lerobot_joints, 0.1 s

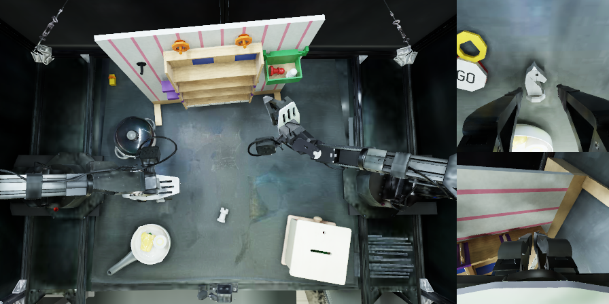R joints -19 -3 49 -111 33 46, 230 -124 130, 71 52 -47, -40 -26 -88, 0. L joints 2 -2 43 -10 48 -86, -27 193 33, -14 -1 -99, 8 -100 0, 36. Camera 15 -2 855, 11 -1 -99, 0 -100 1
{"right_j1.pos": -19.0, "right_j2.pos": -2.5, "right_j3.pos": 49.0, "right_j4.pos": -111.4, "right_j5.pos": 33.2, "right_j6.pos": 45.6, "right_grip.pos": 0, "left_j1.pos": 2.2, "left_j2.pos": -1.7, "left_j3.pos": 43.3, "left_j4.pos": -10.4, "left_j5.pos": 48.0, "left_j6.pos": -86.0, "left_grip.pos": 62}

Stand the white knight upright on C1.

{"right_j1.pos": -18.9, "right_j2.pos": -1.2, "right_j3.pos": 49.6, "right_j4.pos": -111.0, "right_j5.pos": 33.3, "right_j6.pos": 45.2, "right_grip.pos": 0, "left_j1.pos": 2.0, "left_j2.pos": -0.8, "left_j3.pos": 44.7, "left_j4.pos": -10.1, "left_j5.pos": 46.0, "left_j6.pos": -85.2, "left_grip.pos": 62}
